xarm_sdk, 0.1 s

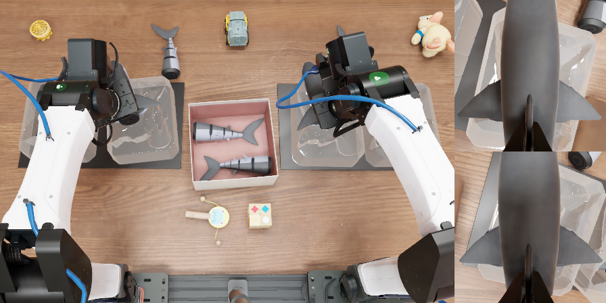R 352 -192 187, 30 -6 -95, 28 -95 15, 5. L 369 248 170, 39 -2 -92, 32 -93 16, 5. Camera 28 38 907, 31 -2 -95, -1 -100 1
right.set_servo_cartesian([352.0, -192.5, 186.5, 170.9, -15.7, 19.2])
right.set_gripper_position(48)
left.set_servo_cartesian([369.3, 247.8, 170.0, 170.3, -20.9, 22.5])
left.set_gripper_position(46)

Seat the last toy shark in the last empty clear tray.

right.set_servo_cartesian([346.4, -211.9, 163.8, 169.7, -12.9, 21.6])
right.set_gripper_position(0)
left.set_servo_cartesian([356.5, 247.1, 162.8, 169.1, -20.7, 30.6])
left.set_gripper_position(0)
